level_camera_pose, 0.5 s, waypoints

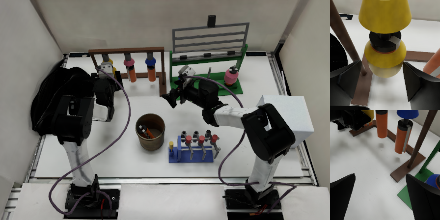R 10 792 590, -79 11 61, 61 0 79, 84. L -272 851 704, -11 10 99, 99 2 11, 73. Camera 954, -1 85 52, 100 2 0
R502698397421511561561500579084 L432713426489510599599502511073

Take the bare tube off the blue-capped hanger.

L442710411500515599600494501073
